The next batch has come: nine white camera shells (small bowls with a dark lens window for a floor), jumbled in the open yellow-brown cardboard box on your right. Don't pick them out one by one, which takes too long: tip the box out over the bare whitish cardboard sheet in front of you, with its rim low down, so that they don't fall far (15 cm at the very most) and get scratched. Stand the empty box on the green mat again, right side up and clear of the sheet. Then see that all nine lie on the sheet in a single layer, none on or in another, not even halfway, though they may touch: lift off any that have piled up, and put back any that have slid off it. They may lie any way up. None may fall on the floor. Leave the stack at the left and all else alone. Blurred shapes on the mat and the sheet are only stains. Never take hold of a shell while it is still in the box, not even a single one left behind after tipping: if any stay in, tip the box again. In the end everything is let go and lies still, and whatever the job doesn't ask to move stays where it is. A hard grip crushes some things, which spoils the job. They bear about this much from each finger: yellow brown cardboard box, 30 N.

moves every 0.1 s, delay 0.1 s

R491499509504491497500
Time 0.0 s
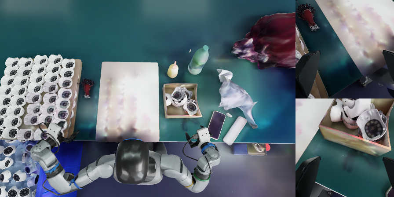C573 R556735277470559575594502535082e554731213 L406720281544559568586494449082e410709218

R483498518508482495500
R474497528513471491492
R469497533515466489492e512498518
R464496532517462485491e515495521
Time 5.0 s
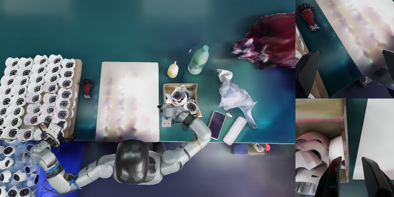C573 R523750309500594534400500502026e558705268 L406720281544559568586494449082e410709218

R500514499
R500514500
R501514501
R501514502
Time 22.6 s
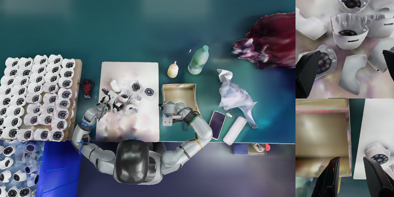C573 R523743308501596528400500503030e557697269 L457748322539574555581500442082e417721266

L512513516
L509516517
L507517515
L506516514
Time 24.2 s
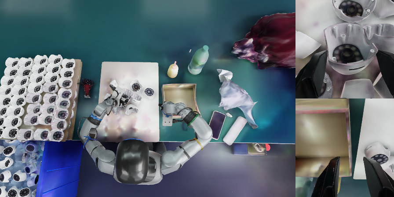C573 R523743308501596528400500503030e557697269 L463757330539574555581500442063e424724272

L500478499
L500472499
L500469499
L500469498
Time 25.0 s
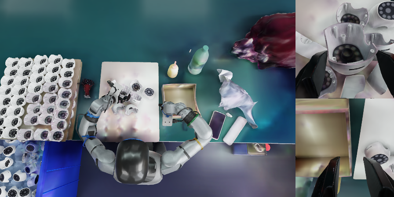C573 R523743308501596528400500503030e557697269 L463743331539574555581501442063e425718275

L502500499
hold
hold
hold
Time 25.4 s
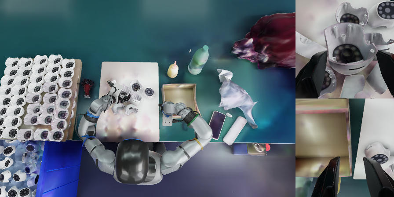C573 R523743308501596528400500503030e557697269 L463744330539574554581500442063e424717275

hold
L496498482505500495490
L492498464509500491490
L493494445516501486490
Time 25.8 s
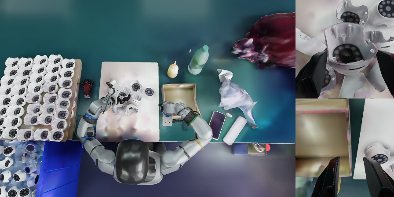C573 R523743308501596528400500503030e557697269 L461745327540573556582499443063e421719270

L497487440521502484490
L497487438524502483490
L496485442526503484490
L492503451525501487490
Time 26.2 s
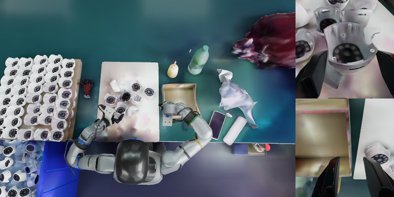C573 R523743308501596528400500503030e557697269 L458749303552555565582490444063e412727240

L490521460522501493490
L494534470516502498490e534507444
L499543473508504500490
L501545479498504501490
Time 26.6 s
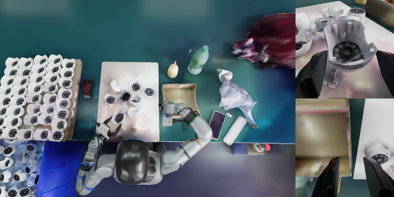C573 R523743308501596528400500503030e557697269 L455750293557524579581497442063e422733212

L500548481490501502490
L499547482484501503490
L498545482481499503490
L497544482479499503490
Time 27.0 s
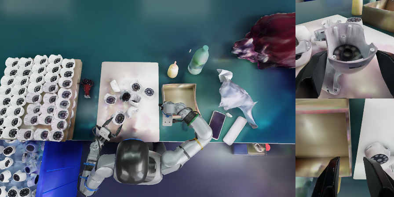C573 R523743308501596528400500503030e557697269 L456751292560511579579505439063e425736211

L497544482479499503490
L497543482479499503490
L496543482479499503490
L496542482479498503490
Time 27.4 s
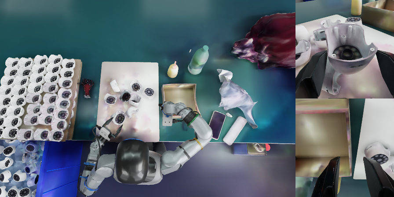C573 R523743308501596528400500503030e557697269 L457751292560512579579504439063e425736211

L496542482479498503490
L496542482479498503490
L496541482479498503490
L496541482480498503490
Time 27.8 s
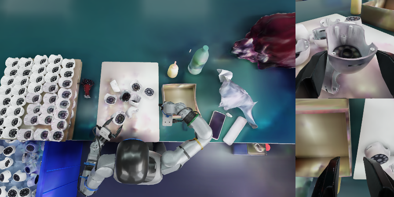C573 R523743308501596528400500503030e557697269 L457752292560512579579504439063e425736211

L496540482480498503490
L496523482480498503490
L496505482480498503490
L497489483481499503490
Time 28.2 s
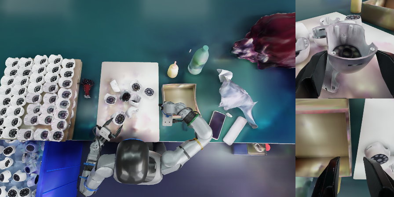C573 R523743308501596528400500503030e557697269 L456752291560517578579502439062e424734211

L498474488487499501490
L502478492493500499490
L504486495
L503500495497500499490
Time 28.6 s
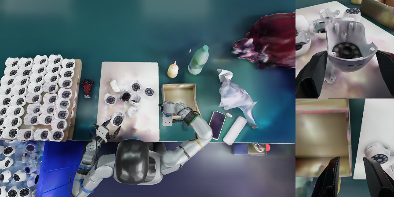C573 R523743308501596528400500503030e557697269 L455746289558529576580496441062e420727209

L503503494497500500490
L503503494497501500490
L503504494497501499490
L502503496
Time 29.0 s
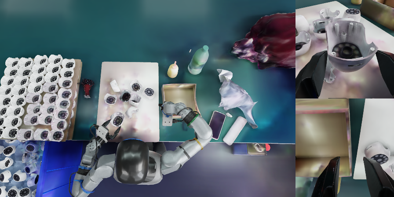C573 R523743308501596528400500503030e557697269 L455746288558529576581496441062e420727209

L502502497
L502502498
L501501499
hold
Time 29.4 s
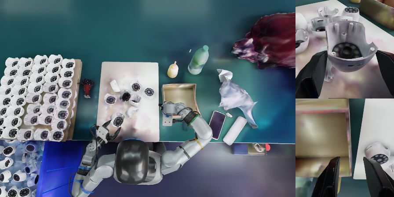C573 R523743308501596528400500503030e557697269 L455746288558530576580494441062e420727209

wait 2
L514494501499504501490
L529488502497509502490
L550495502495515503490
L562509501493518504490
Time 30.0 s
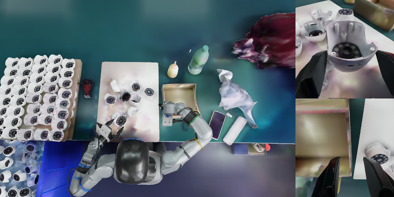C573 R523743308501596528400500503030e557697269 L462744289563532571576495435062e417728215

L563529499491519503490
L558543496490517503490e515536555
L540554495490512504490
L527552496493509506490
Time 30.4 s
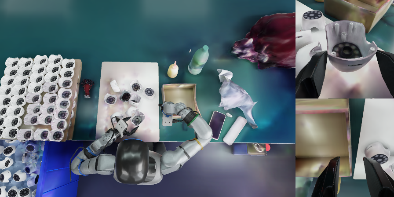C573 R523743308501596528400500503030e557697269 L483750290576536554560492421062e414734236

L511541497497505505490
L505525501500502502490
L501512502
L501503502
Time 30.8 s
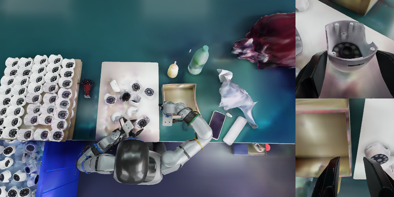C573 R523743308501596528400500503030e557697269 L487764289577542547556489418062e419740238

L500499502
L500498503
L500498503
L500498503
L500498503
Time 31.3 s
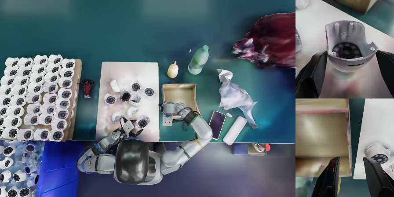C573 R523743308501596528400500503030e557697269 L488764289577542547556489418062e419740238

L500498502
hold
hold
hold
L500500500500500501521
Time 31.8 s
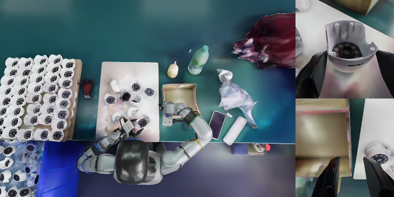C573 R523743308501596528400500503030e557697269 L488764289577542548556490418062e419740238

L500500500500500500521
L500500499500500500518
hold
hold
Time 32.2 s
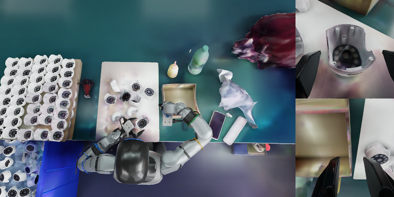C573 R523743308501596528400500503030e557697269 L488764290577542548556491418081e419739238

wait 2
L490494494
L480488488
L471471492500496500500
L470454501501493498500
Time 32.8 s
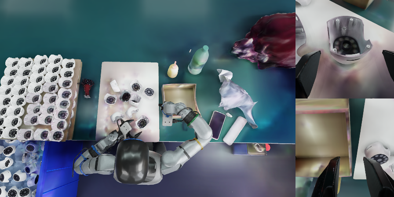C573 R523743308501596528400500503030e557697269 L482763286576544548557491418081e415735235

L461448512502487497500
L451452517501482498500
R485502504501504501509e492496509 L442457526504477498500
R470504509502508501509e483499518 L436462530506475499500
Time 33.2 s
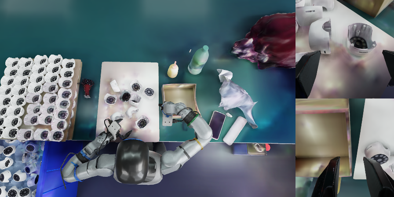C573 R523742309501596528400500503032e556697270 L468749288568546558569489428081e409721227

R452508513502513502518 L430468531505473499500
R446511514502516503514 L425473530503472500500
R442509519504519503521 L425475527502472500500
R444507522505521502514 L424477526501472500500e499488497
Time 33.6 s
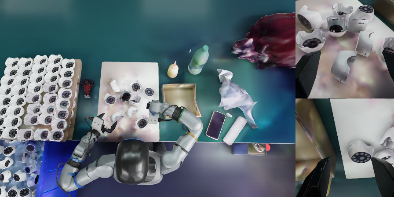C573 R505745312501596530401496515055e545698279 L446739297547542577587491451081e410715220

R449506522505520502518e444500520 L429479523500474500500e497488502
R457505521505519502511e447496511 L434480521500476500500
R464505517503516502512 L444482517501479500500
R469507513502513502507 L451484514501482499500
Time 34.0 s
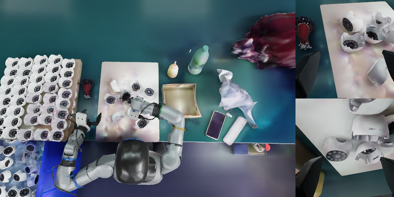C573 R485747318505594534406493534076e527700285 L424734303525543587597492476081e409712220

R484503510502509501500 L468489508501488499500
R494500506501505500500 L481492504502493499500
R501498504 L491494502502497500500
R499499501 L493495502502497500500
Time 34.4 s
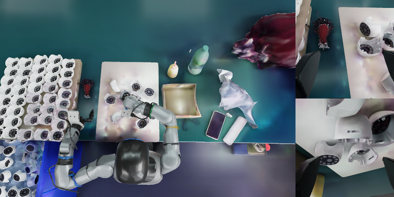C573 R479748321507593535410491543081e518701286 L416732306515543589599492487081e409711221

L493495502
R498499499 L493495501
L494496501
L496497501
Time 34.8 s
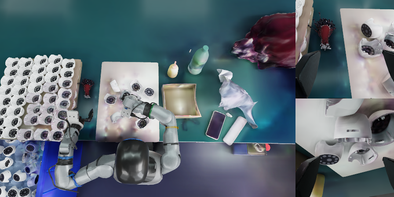C573 R479748321508593535410491543081e517701286 L415731306514542590599492489081e409711221

L498499500
hold
hold
hold
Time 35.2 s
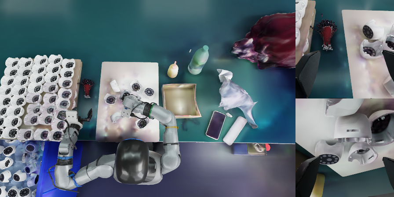C573 R479748321508593535410491543081e517701286 L414731306513542590599492490081e409711221

hold
R497509500
R493517500
R494524503
R498526507
R502524510
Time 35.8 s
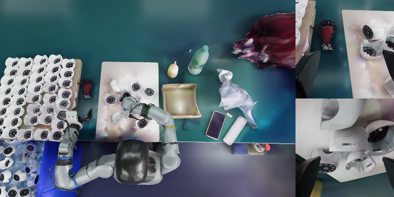C573 R476754320507594534410491543081e515704285 L414731306513542590599492490081e409711221

R503521510
R504517509
R504516508
R504510506
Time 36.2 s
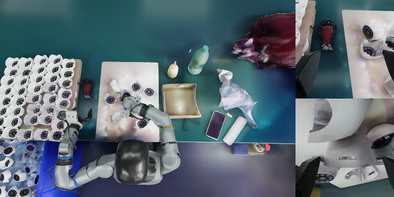C573 R476761323507594534410491543081e512707285 L414731306513542590599492490081e409711221

R503505503
R503502502501499500460
R502502501501499500460
R502502501500500500460
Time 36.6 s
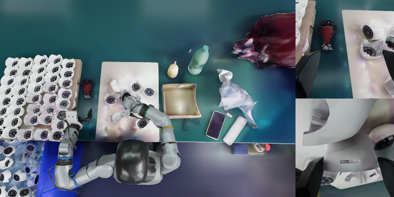C573 R477762324507594534410491543065e512708284 L414731306513542590599492490081e409711221

R502502501500500499460
R502502500500500499460
R502502500500500500460
R502494500
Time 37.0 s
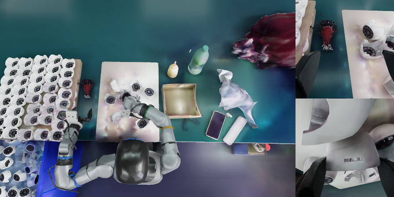C573 R477762324506594535410490543062e512708284 L414731306513542590599492490081e409711221

R502486500
R501475500
R497467499
R497476499
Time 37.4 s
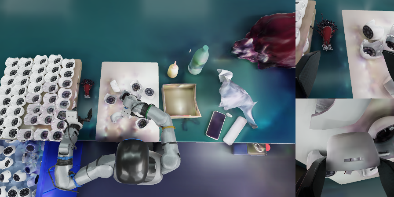C573 R478757325508593536410491543062e513706285 L414731306513542590599492490081e409711221

R496488498
R497495498
R497496499
R497496500
